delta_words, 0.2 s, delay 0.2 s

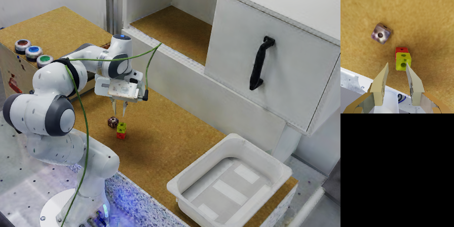R -125 1164 1316, -1 99 -12, 99 0 -13, 31. Camera 1275, 5 66 75, 100 -7 0

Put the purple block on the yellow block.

R left 18 down 13 away 24 tipnear 3 cw 15 tipleft 1 open 39
